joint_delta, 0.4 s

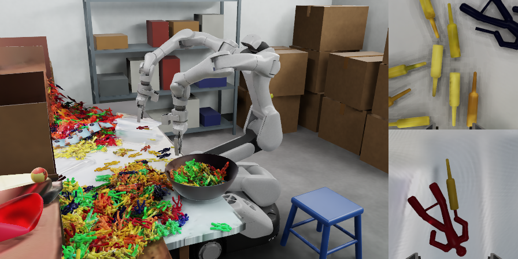R joints 53 -56 -150 -86 -16 32 50, 534 -447 102, 14 -19 -97, 49 87 -9, 50. L joints -34 26 122 -96 -147 49 41, 442 54 59, 4 -3 -100, -59 -80 0, 22. Camera 975 1743 833, -33 -88 -34, -94 35 0

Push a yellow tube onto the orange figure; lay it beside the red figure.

R499502502484539454528501 L500500500500500500500501
